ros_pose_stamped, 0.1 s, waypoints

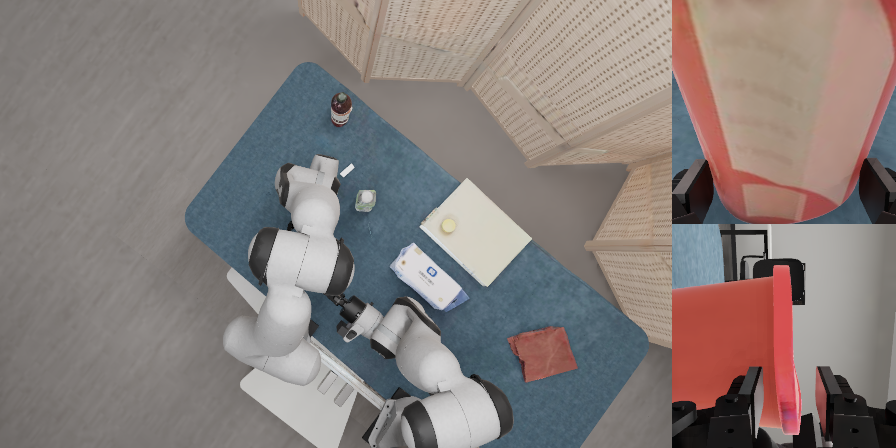R 184 253 118, 2 100 2, 0 -2 100, 28. L 223 349 27, -85 -34 -39, -36 93 -1, 71. Camera 312 287 1433, 4 2 -100, 60 -80 0
right_pose: {position: {x: 0.1843, y: 0.2535, z: 0.1184}, orientation: {x: 0.007, y: 0.699, z: 0.715, w: 0.008}}
right_gripper: {position: 0.0280}
left_pose: {position: {x: 0.2228, y: 0.3486, z: 0.0265}, orientation: {x: 0.153, y: -0.821, z: 0.105, w: 0.540}}
left_gripper: {position: 0.0708}

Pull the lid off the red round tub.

right_pose: {position: {x: 0.1830, y: 0.2548, z: 0.1165}, orientation: {x: 0.005, y: 0.702, z: 0.713, w: 0.009}}
right_gripper: {position: 0.0284}
left_pose: {position: {x: 0.2229, y: 0.3486, z: 0.0265}, orientation: {x: 0.153, y: -0.820, z: 0.105, w: 0.541}}
left_gripper: {position: 0.0319}
